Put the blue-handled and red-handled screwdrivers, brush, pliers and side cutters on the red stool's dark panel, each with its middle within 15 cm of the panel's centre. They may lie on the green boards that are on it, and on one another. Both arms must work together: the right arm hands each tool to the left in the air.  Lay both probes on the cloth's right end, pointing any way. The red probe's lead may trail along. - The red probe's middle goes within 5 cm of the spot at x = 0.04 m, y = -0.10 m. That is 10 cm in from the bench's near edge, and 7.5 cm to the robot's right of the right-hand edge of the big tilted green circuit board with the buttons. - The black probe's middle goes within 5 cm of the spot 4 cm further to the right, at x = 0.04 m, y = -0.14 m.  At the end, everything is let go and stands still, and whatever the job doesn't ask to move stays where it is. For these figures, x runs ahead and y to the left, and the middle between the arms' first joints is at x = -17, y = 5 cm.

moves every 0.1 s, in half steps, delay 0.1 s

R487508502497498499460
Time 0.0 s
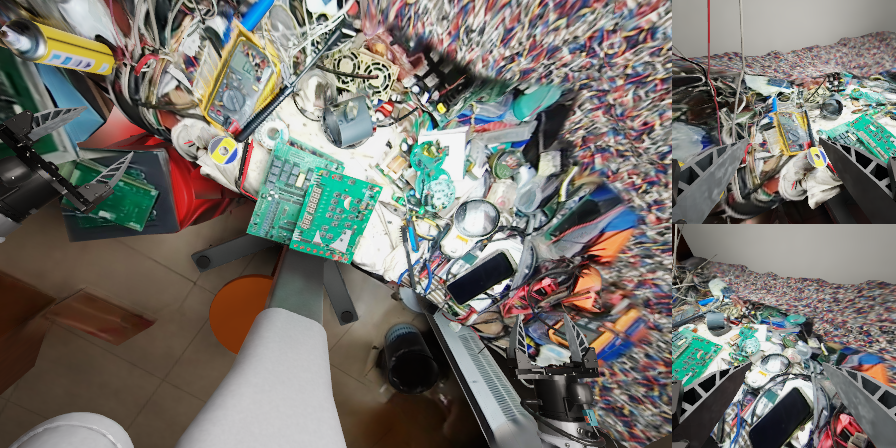C608 R596629162501558581600500500083e550562055 L422631242562558553565499424083e367545147

R478518505495496498460
R448538508488492499463
R428552512484488499482
R403564518480484501493
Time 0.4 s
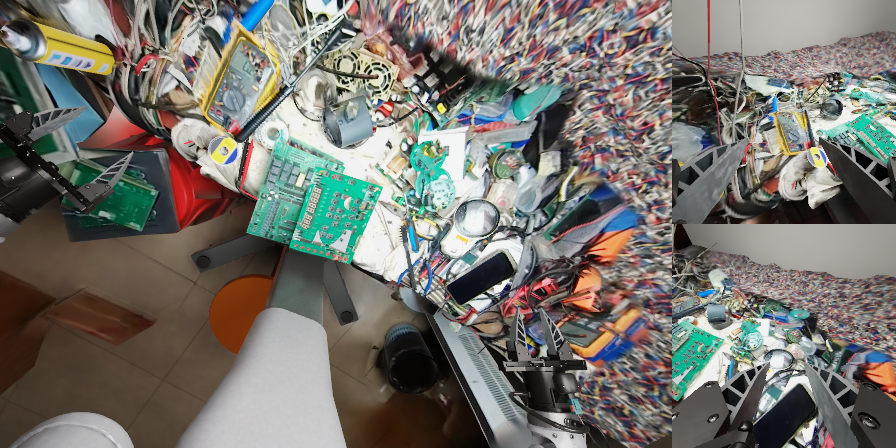C608 R591634163500563578600497503037e551562055 L422631242562558553565499424083e367545147

R393574518478482500500
R387582521475480499500
R387586521475480499500
R401586526477480498500
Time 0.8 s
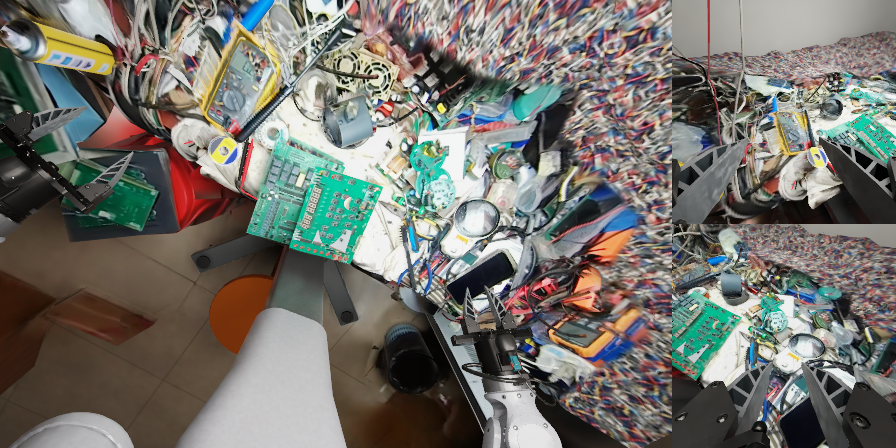C608 R572651166493575565599497513033e559562060 L422631242562558553565499424083e367545147

R412588526477478498500
R435578526481480498500
R455568523486484498500
R475546517490490498500
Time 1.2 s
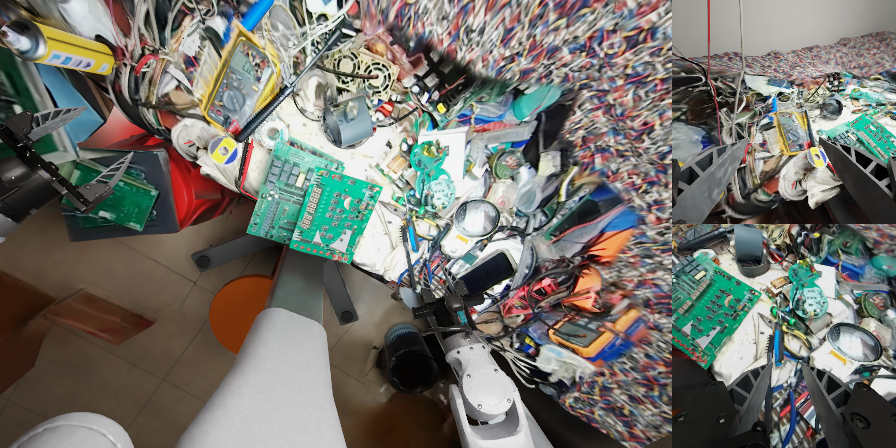C608 R556668169487585552597500524033e576567073 L422631242562558553565499424083e367545147

R489528514494492496500
R498510514
R501502511
R502500504
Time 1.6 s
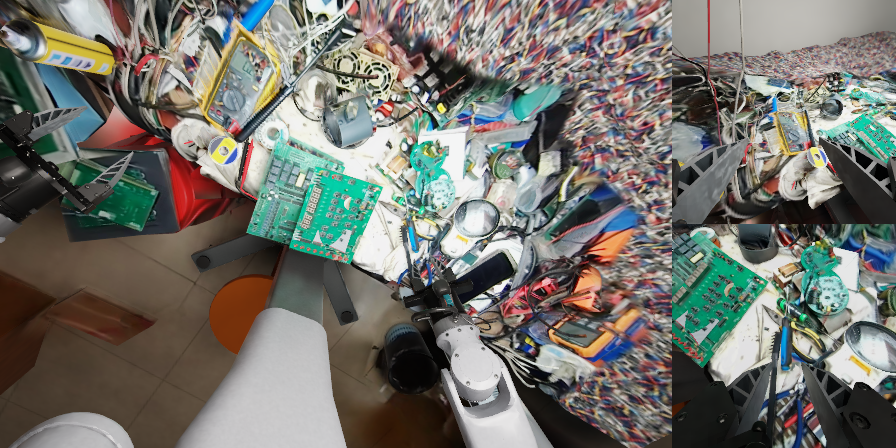C608 R553673171486587548596500529033e581571080 L422631242562558553565499424083e367545147

hold
hold
R499512503
R498522505
R497536513
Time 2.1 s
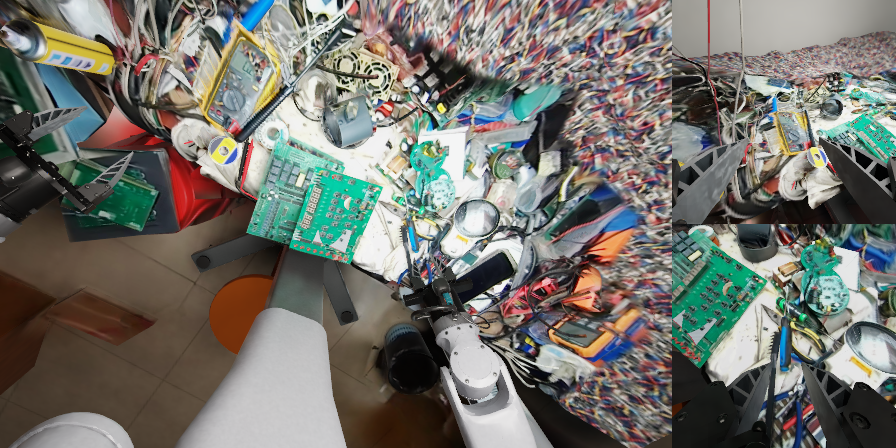C608 R553675171486587547596499529033e580573080 L422631242562558553565499424083e367545147

R496544518
R496540518
R497530517
R497522513
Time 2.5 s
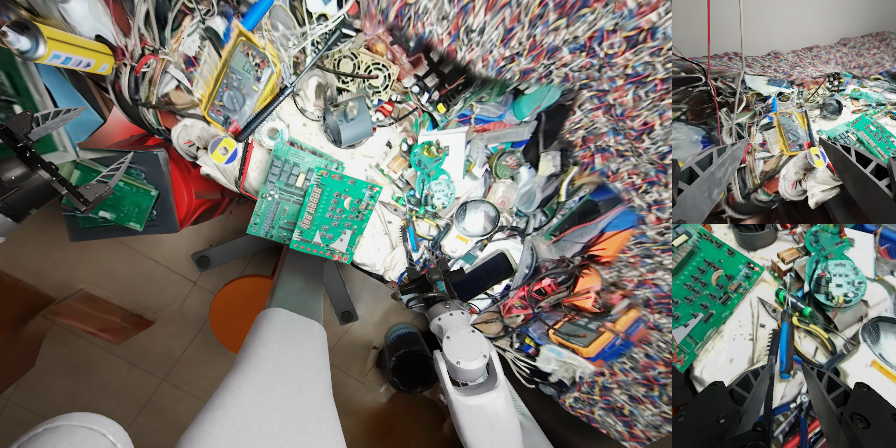C608 R552683173486587547596499529033e577582080 L422631242562558553565499424083e367545147

R497518508
R498508505
R499502503
hold
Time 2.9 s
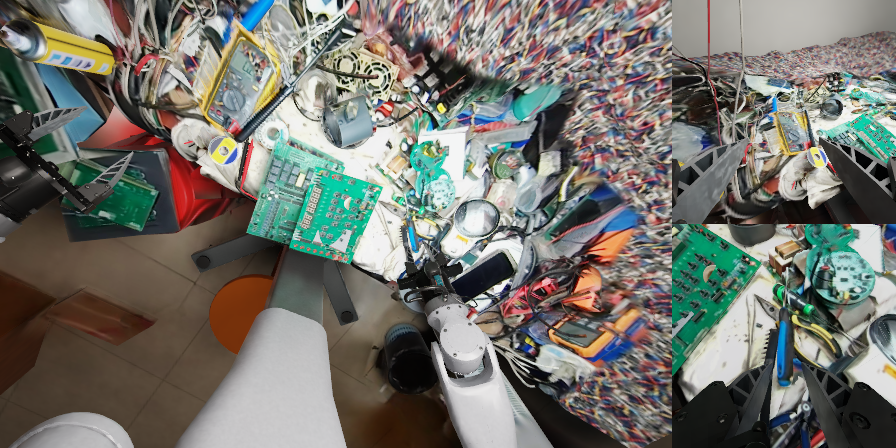C608 R552686174486587548596499529033e575585081 L422631242562558553565499424083e367545147

hold
R499500503501500502468 L500500500500500500460
R498500501501500502468 L500500500500500500460
R500500500500500500482 L500500500500500500465
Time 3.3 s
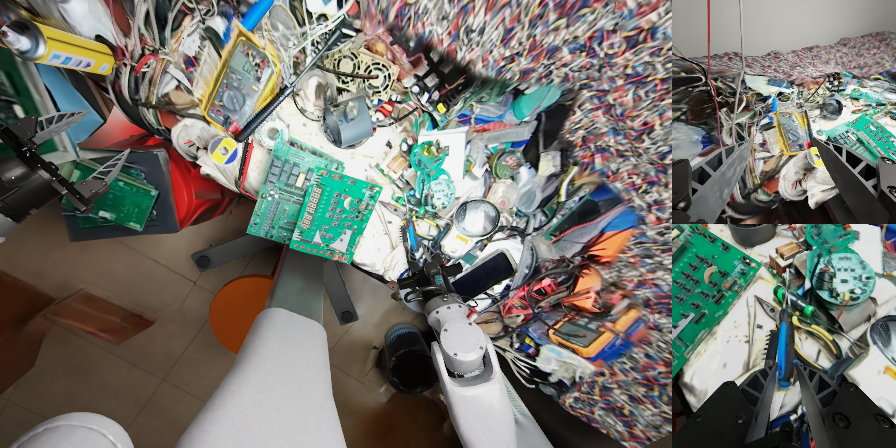C608 R552686174485587548596500529016e575585081 L422631242562558553565499424060e367545147

R504500503501500497489 L500500500500500500484
R503500501501500497489 L500500500500500500494
R503500501500500500489
R504500500
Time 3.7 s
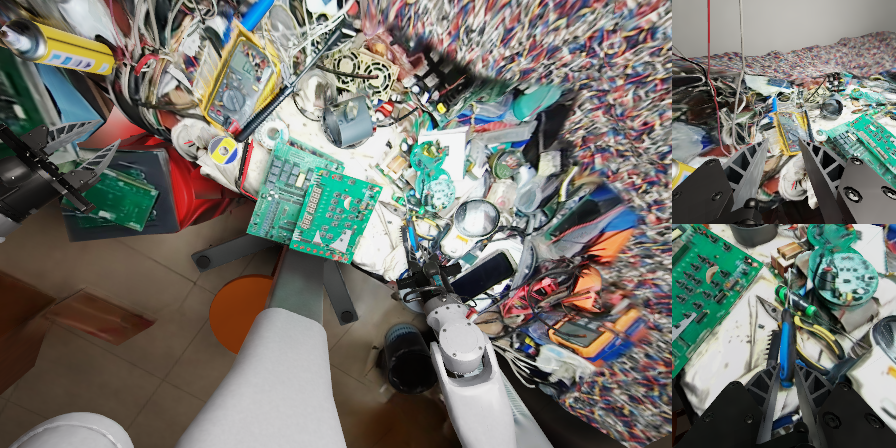C608 R552686174485587548596500529013e575585081 L422631242562558553565499424035e367545147

R505500502
R504500500
R504500500
R503484501
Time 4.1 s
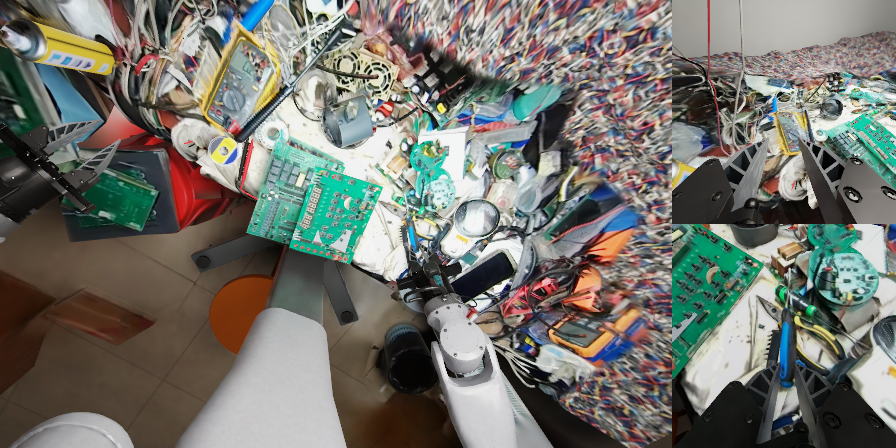C608 R552686174485587548596500529013e575585081 L422631242562558553565499424035e367545147

R503468501
R496436504501492497490 L509504495501506502500
R488416504500484500490 L516506492499510503500
R455412521502468499490 L531512482498520505500
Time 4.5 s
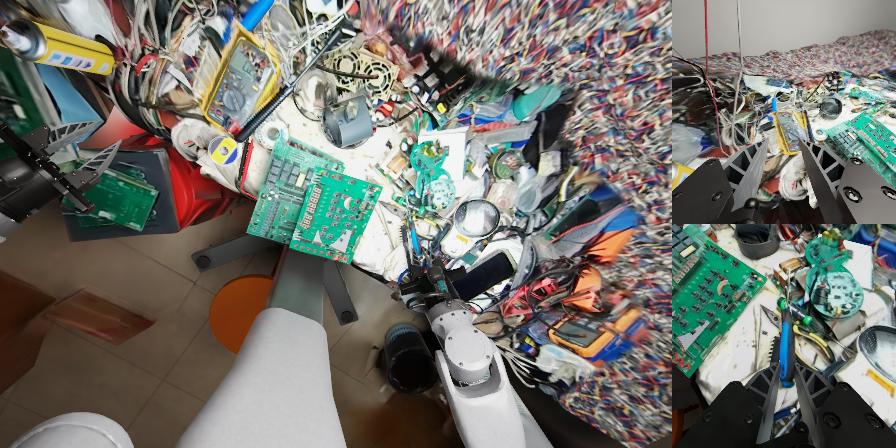C608 R551677175484586548595500531013e578581081 L422631241563559551564499423035e367545148

R422422533501458497490 L541518475499526507500
R395442553503456501490 L562524467498536510500
R384460568505460502490 L573530458497544513500
R375470581507464505490 L586532452498552514500
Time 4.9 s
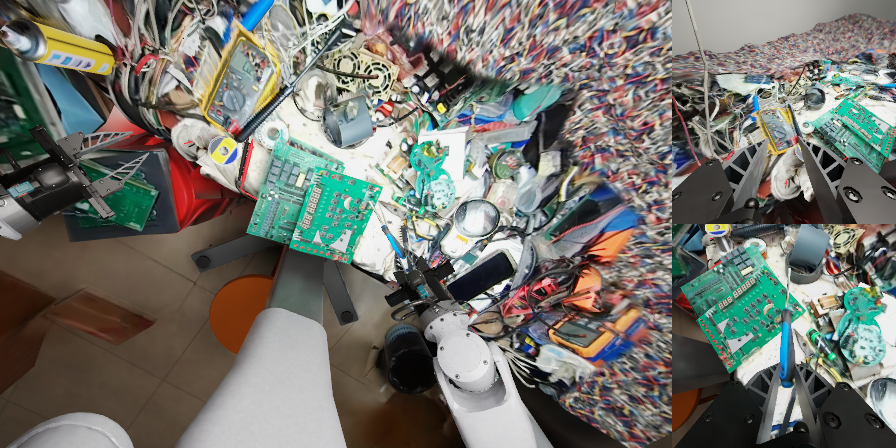C608 R535665180472588539582501557013e581582088 L431635236568563537546503411035e366546155

R372472583507462505490 L591534449497556515500
R373476580508462503490 L595534448497558515500
R373478578508462503490 L593534448498558514500
R376478574506464504490 L592534447498556514500
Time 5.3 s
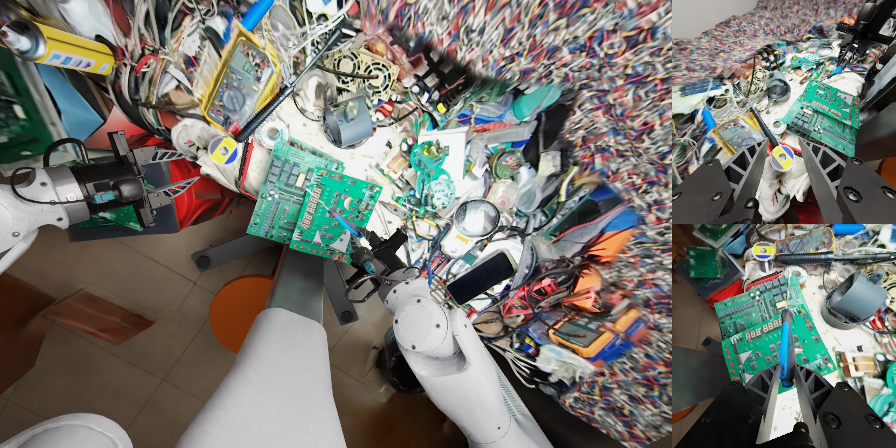C608 R510663193461587532564501577013e576601106 L448643226569572509509504400035e366549171

R381480571504466504490 L592534447497556515500
R400482560504470503490 L586530452497550513500
R417486549504474500490 L578530458498546510500
R443490533504482500490 L559534470499530507500
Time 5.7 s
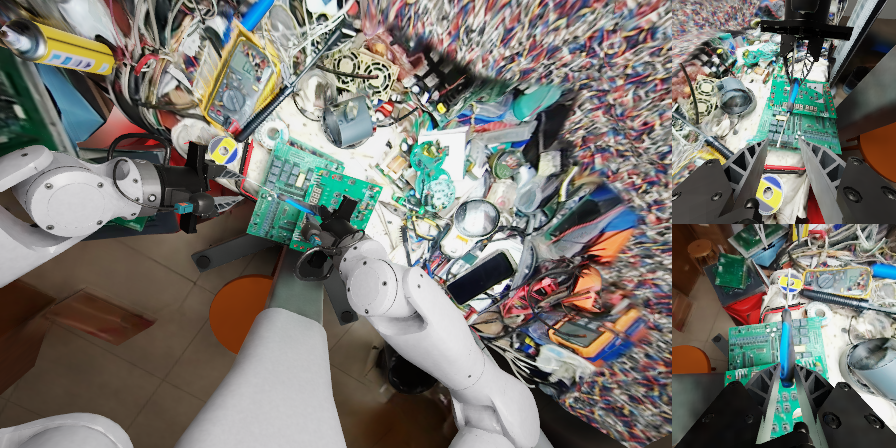C608 R489660204453585523545501589013e570610129 L465650216559579484472502404035e371555192

R458492523503488501490 L549536477500518504500
R481496512 L533538481499508503500
R494496505 L526536485
L515528490
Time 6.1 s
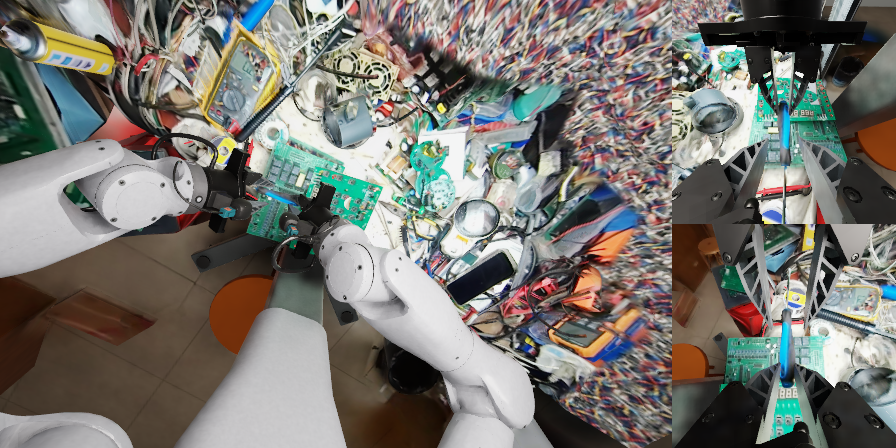C608 R482659208451585521539500592013e567610138 L474656212555580478462501408035e378560204

L511522490
L506512495
L500506496
hold
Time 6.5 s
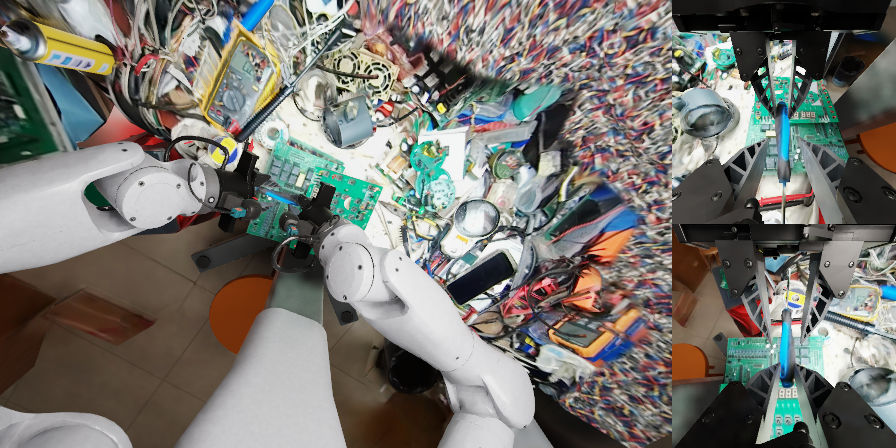C608 R482659208451585521539499592013e567610138 L476659211555580477461501408035e380562207

hold
L500502500498500501466
L500502500498500501466
L500502500500502500479
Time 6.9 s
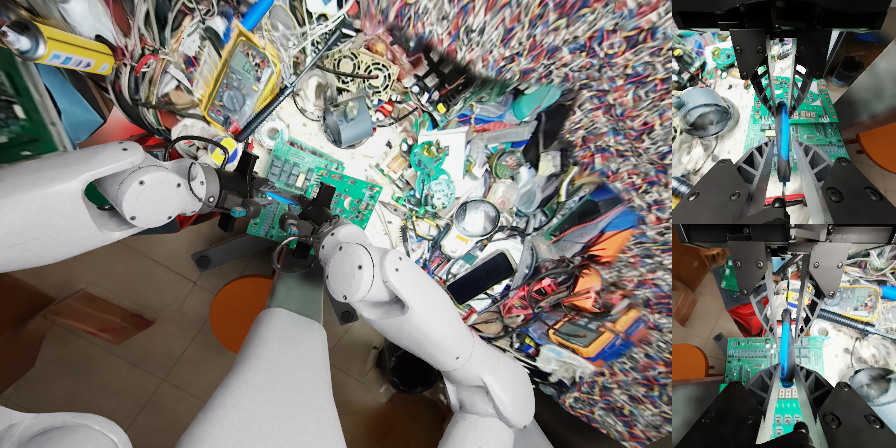C608 R482659208451585521539500592013e567610138 L476660211555580477461500408016e381562207

L499500498500502500490
L499500498500500500490
L499500498500500500490
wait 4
R500500500500500500517
R500500500500500500517
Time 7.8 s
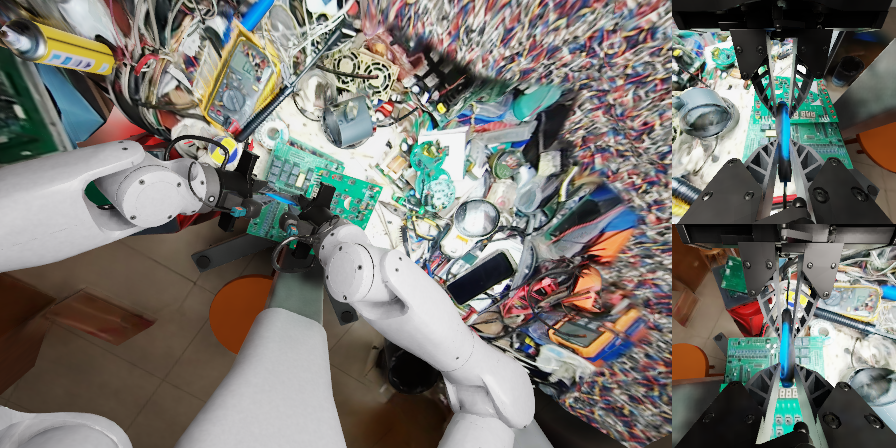C608 R482659208451585521539500592014e567610138 L476660211555580477461500408011e381562207

R500500500500500500514
hold
hold
hold
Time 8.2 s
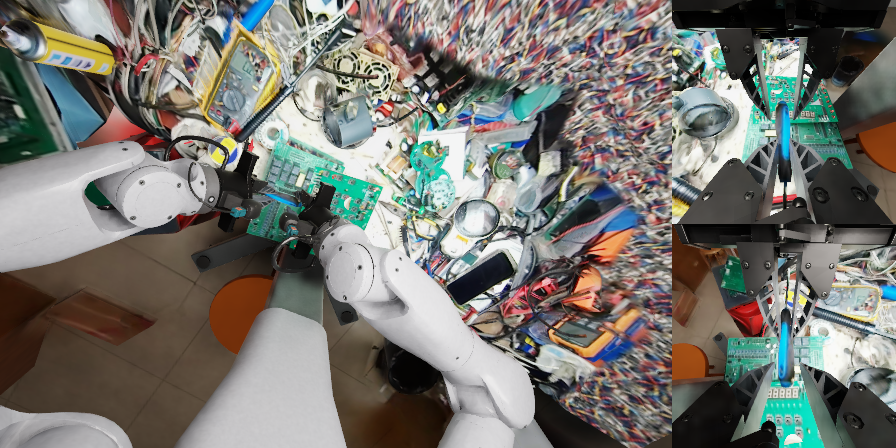C608 R482659208451585521539500592029e567610138 L476660211555580477461500408011e381562207

hold
R504494498
R508486498
R517472494 L486498507
R523460493 L471494513
R540462482500506500500 L436492515504520503490
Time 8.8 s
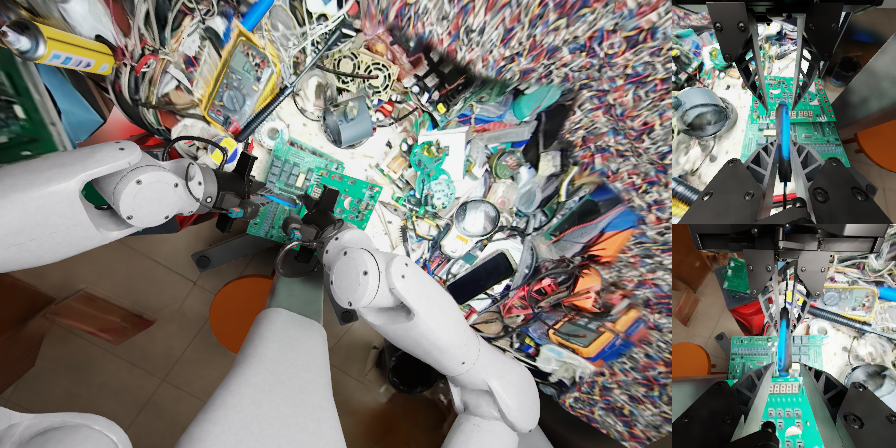C608 R484655206451585520538500592029e569609136 L474659210555580476460500408011e380561206

R552468474500512500500 L412492511507538505490
R567490455498522501500 L395496509511554508490
R577508443497528499500 L389496498511568508490
R582520432494530496500e537458387 L387502499510574506490
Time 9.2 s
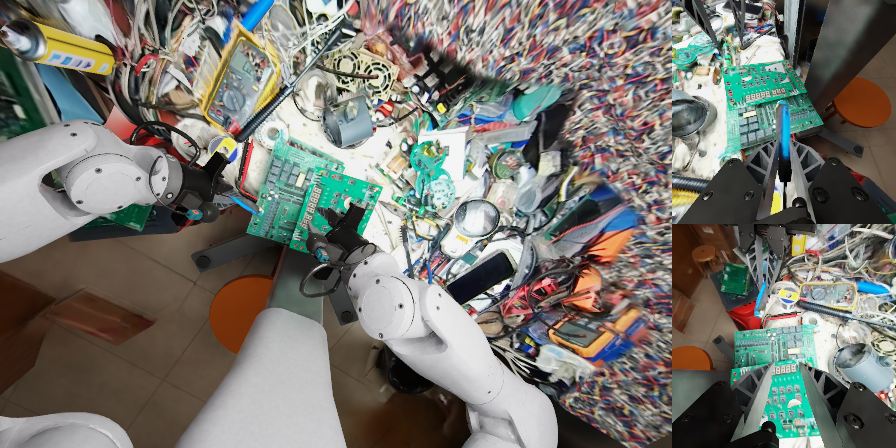C608 R495650202453584527548499588029e576604125 L455658209541583463431501427011e376558201

R581520430495528498500e532448385 L391508502509574504490
R584520431496528497500 L392520503509574504490
R583522429495530498500 L394530502508574503490
R579522426493528499500 L395538501505574502490
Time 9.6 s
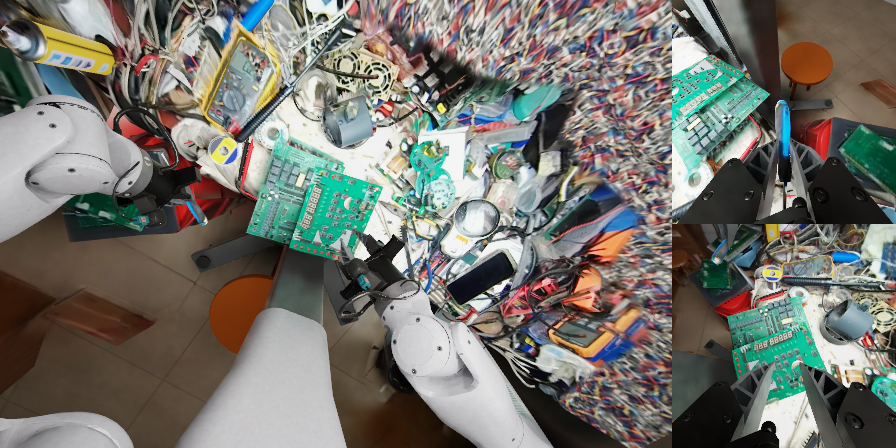C608 R511652191460584536565499576029e581594104 L432661209514587453403502476011e375558200

R581524425495528498500 L399544500504574503490
R582524423494528496500 L403552502503576501490
R582526418492528497500 L403556502500576500490
R581532421492526497500 L402560501498574501490
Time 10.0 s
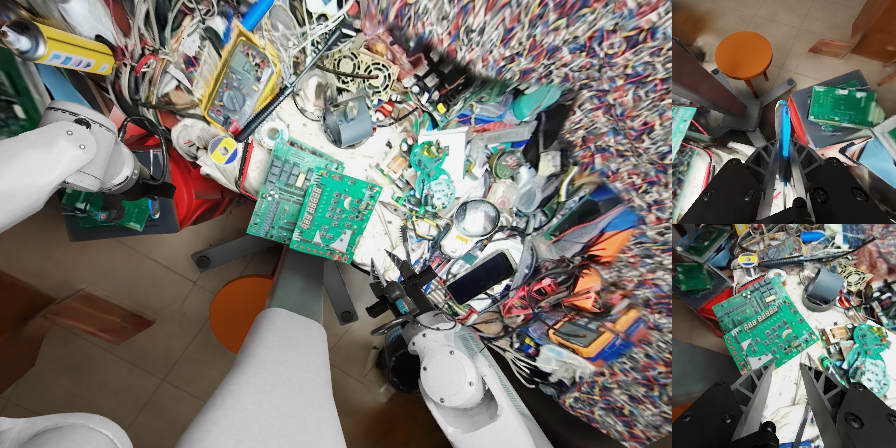C608 R527655180468584544581499559029e586572091 L411671209487589456405501531011e376559201

R579540417488524495500 L395560510501582502490
R577552425490526494500 L384566519502592504490e529492539
R570558435491528496500 L378574512500596504490
R550562452493528499500 L384584510496600509490e560516566
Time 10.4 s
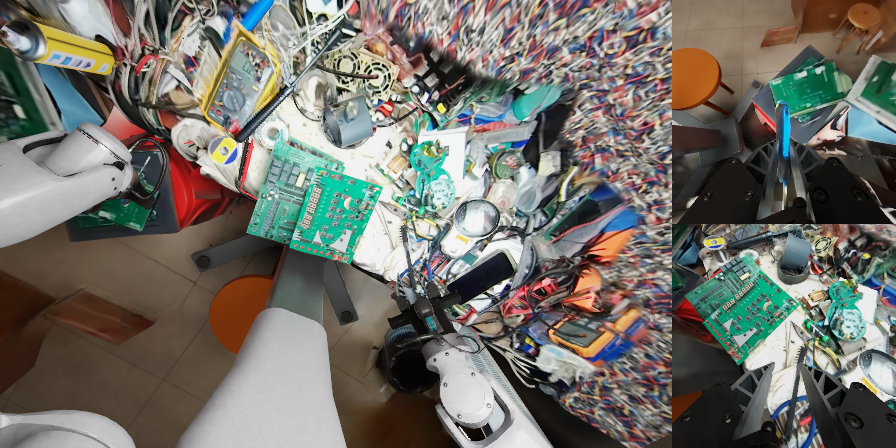C608 R542662168479585548591499541029e593549100 L395682212469590470430499571011e381558208

R536562468496524500500 L391590502493600513490e584536581
R520554481498520501500 L416584498490586521490
R512548487498516501500 L437586505495578525490
R504534491499512503500 L461584502497568524490
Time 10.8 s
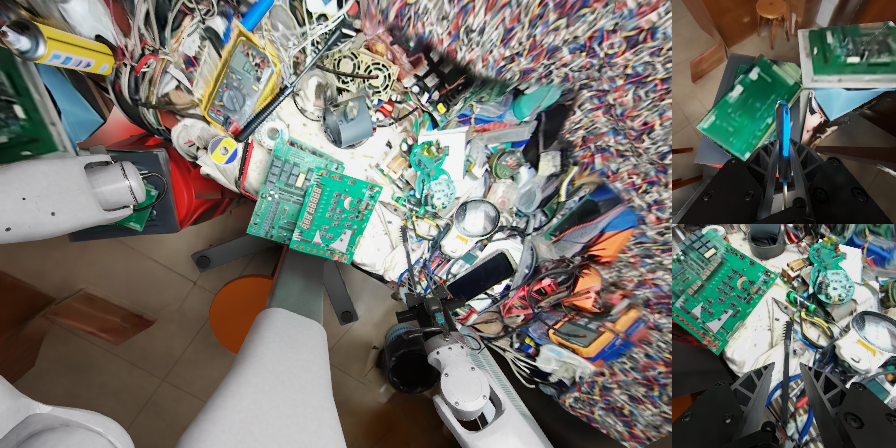C608 R550673162487587548596499527029e592555096 L376699214448585496487497599011e395566219

R501524493499508503500 L474578497496556522490
R499512494 L487556500497538517490e571584498
R497506495 L494540501497526513490e555560494
R498502496 L498518505499514507490
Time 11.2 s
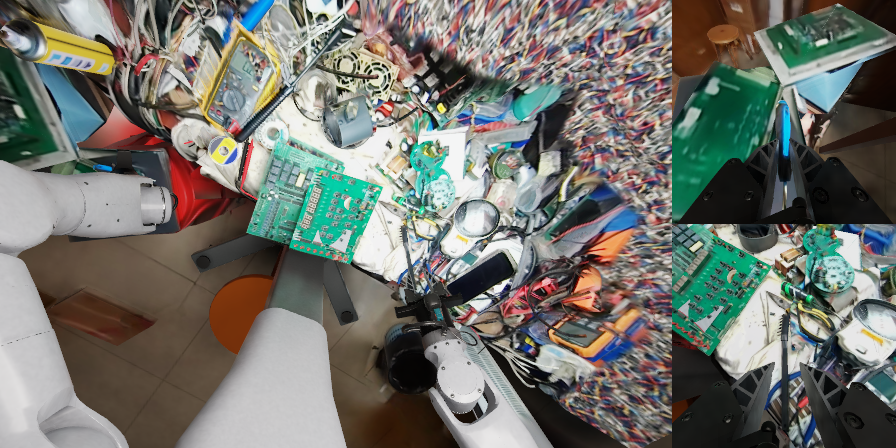C608 R551676162489587549597500523029e590560092 L371712215438577514521499598011e409584222

R498502496 L500506504
R498502496
R498502496 L502502504
R498502496 L502502504
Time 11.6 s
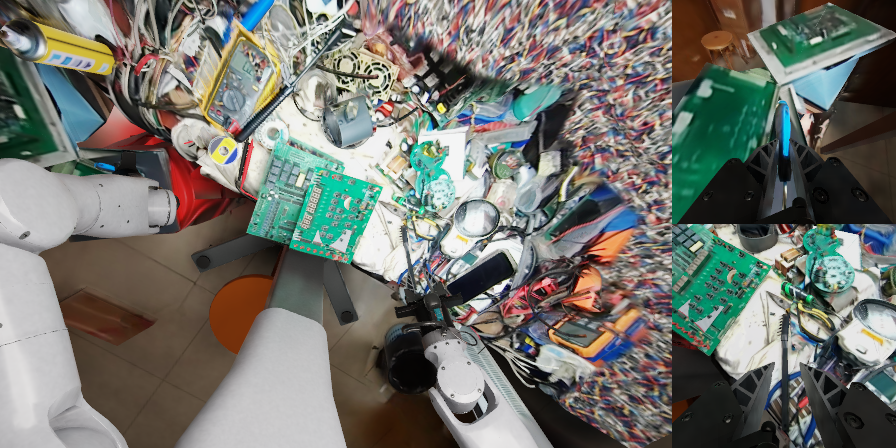C608 R551676162489587549597500523029e590560092 L370714215437576516525500597011e412587221

R498502496 L502500504
R498502496 L504500504
L504500503
L504500503
L504502503
L504502503
L504500503
L502500504
L502500504
R499510503 L503510505
R498522505 L505520506
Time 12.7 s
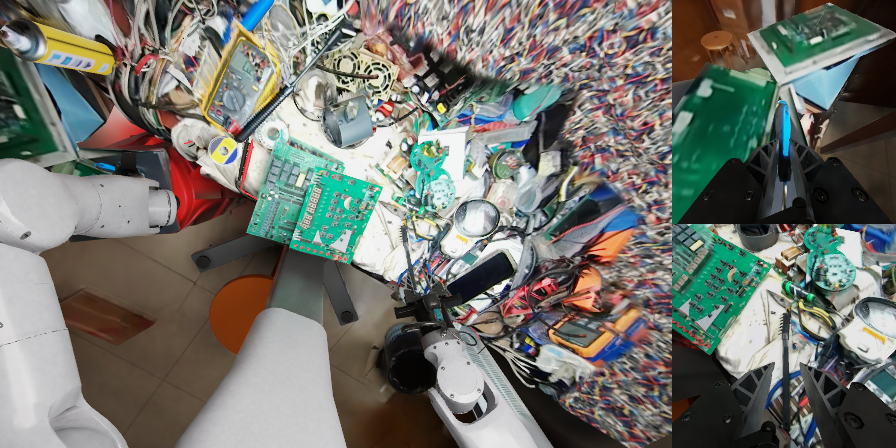C608 R550677161489587548597500523029e589562091 L370714215437576516525500597011e413588221

R498536514 L508534507
R498544519 L508544507
R497540517 L508538507
R499532516 L507528505
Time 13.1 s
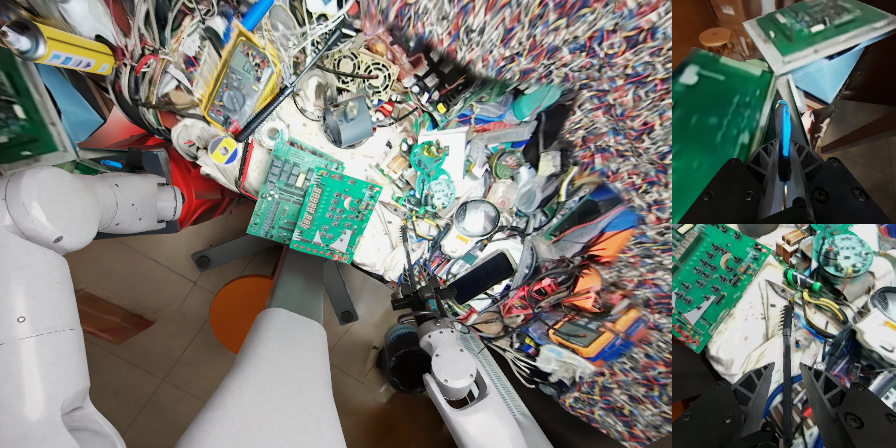C608 R550685162488587548597500523029e585570086 L371721216437576516525500597011e415593219

R500522513 L506520504
R499516512 L504518504
R500508509 L504510504e517508498
R501502506 L504504504e514504502
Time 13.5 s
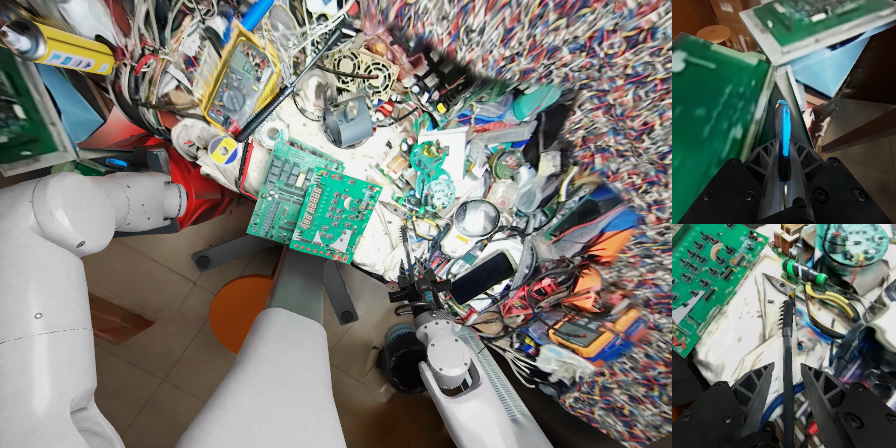C608 R549689164488587548597500523029e582577084 L372724216437576516525500597011e417597217

R503498505 L504500507
R504498503 L506500508
R504498503 L505500506
L505500506
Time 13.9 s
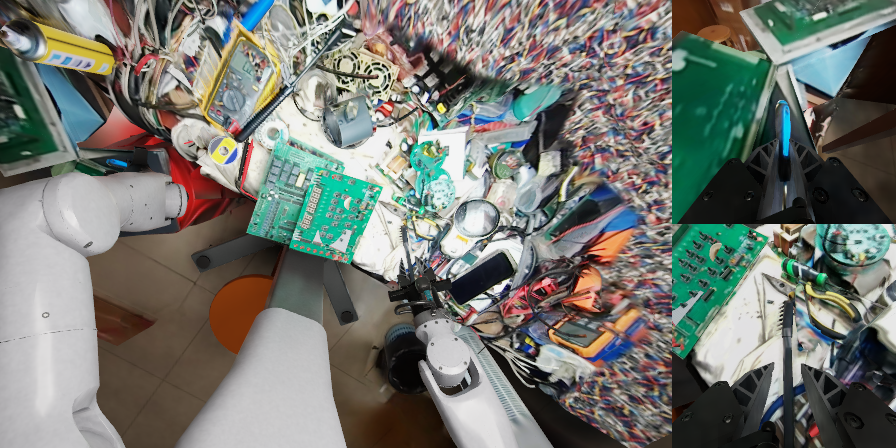C608 R549689164488587548597500523029e581577084 L372725216437576516525501597011e419598217

L504500504
L504500504
L504500504
L504500504
L504500504
L503500505
L502500504
hold
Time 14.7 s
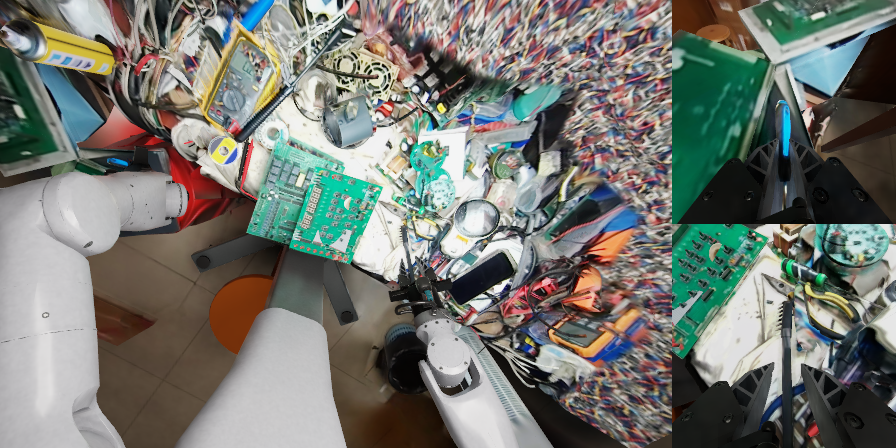C608 R549689164489587548597500523029e582577084 L372724216437576516525500597011e419597217

hold
R500500500502500499472 L501500502500500500520
R500500500502500499472 L500500500500500500520
R499502498500500500485 L500500500500500500516
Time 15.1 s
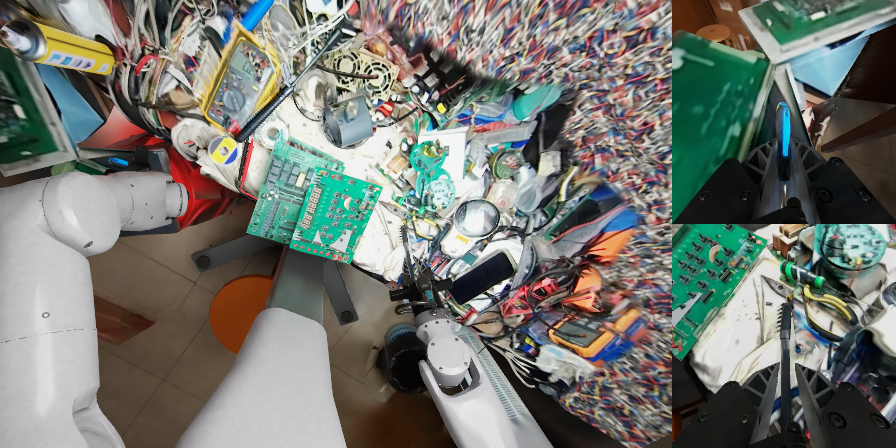C608 R550689165489586549597499523013e582577084 L372725216437576516525500597021e419597217

R498502496498500501492
R498502496498500501492
R498502496498500501492
R498502496
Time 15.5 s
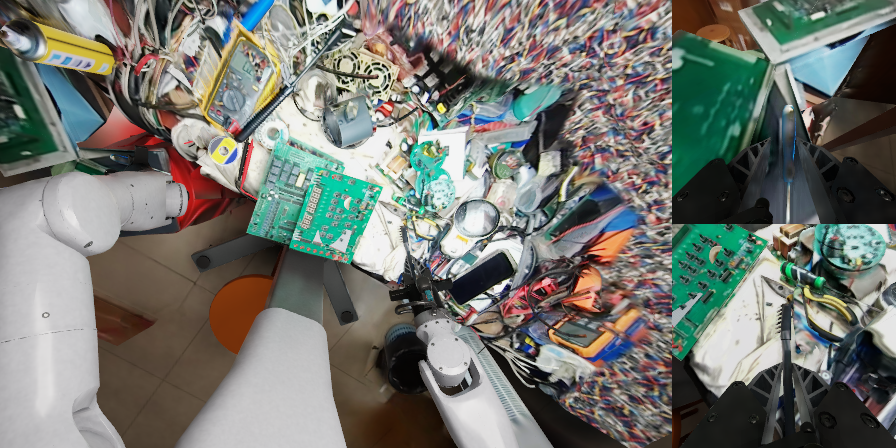C608 R550689165489586549597499523010e582577085 L372725216437576516525500597030e419597217

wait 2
R498492496 L500484500
R498482496 L500466500
R497460499500496500492 L500436500499488494500
R497446499500494500492 L504414496501478488500
R490426503500484500492 L516398496503452479500
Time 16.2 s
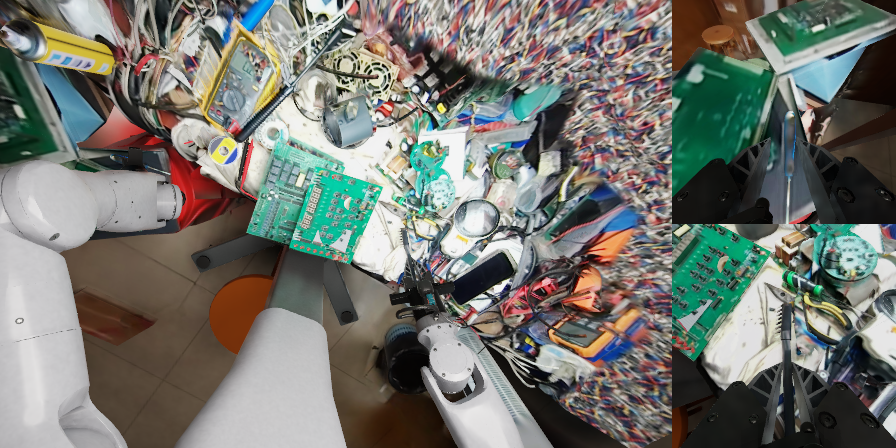C608 R549683165488586549597500524010e585571086 L373716216438578513521500598030e414587221

R482414505500474500492 L526394489501432470500e412350513
R460420523502466499492 L546400497504422473500e417364491
R441434534501462497492 L563406495505420479500
R424452554503466501492 L582418499504420487500
